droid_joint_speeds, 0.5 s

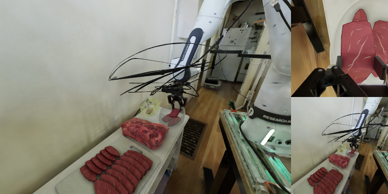R joints -27 24 -1 -144 0 161 84, 370 -196 108, -12 5 -99, 93 -35 -13, 56. Camera 322 562 523, 33 -85 -41, -93 -36 1

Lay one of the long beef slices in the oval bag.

[0.01, 0.20, -0.01, 0.07, 0.02, 0.13, -0.01, 0.52]
